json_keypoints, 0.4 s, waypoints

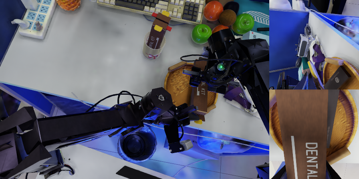R 380 -62 122, 4 6 -100, 12 -99 -6, 44. L 261 -66 150, 28 -89 -36, -19 31 -93, 0. Camera 80 120 755, 32 2 -95, 32 -94 8
{"right": {"points": [374.9, -69.2, 241.5, 375.9, -30.0, 123.6, 383.3, -93.4, 120.0]}, "left": {"points": [227.6, 40.8, 192.5, 259.1, -63.1, 140.4, 263.0, -69.3, 159.0]}}

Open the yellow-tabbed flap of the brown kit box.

{"right": {"points": [375.7, -68.9, 241.5, 377.7, -37.2, 123.3, 383.4, -85.0, 120.4]}, "left": {"points": [217.7, 43.5, 177.1, 249.6, -60.8, 125.9, 253.5, -66.8, 144.6]}}
